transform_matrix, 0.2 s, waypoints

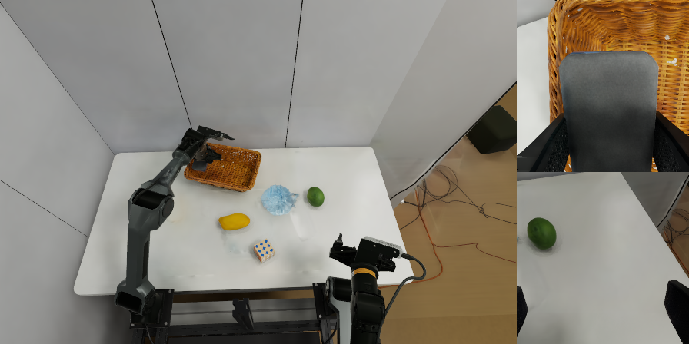R 111 -344 251, 80 -28 -53, -29 -95 6, 100. L 521 154 132, 36 10 -93, -21 -96 -18, 55. Camera -132 -49 1020, 54 -2 -84, -4 -100 -1
right matrix: 0.518 -0.293 0.803 0.111 -0.104 -0.954 -0.281 -0.344 0.849 0.062 -0.525 0.251; gripper: 0.100
left matrix: 0.910 -0.208 0.359 0.521 -0.258 -0.961 0.097 0.154 0.325 -0.180 -0.928 0.132; gripper: 0.055

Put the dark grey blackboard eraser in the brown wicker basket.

left matrix: 0.880 -0.298 0.370 0.537 -0.343 -0.937 0.061 0.145 0.329 -0.181 -0.927 0.077; gripper: 0.015
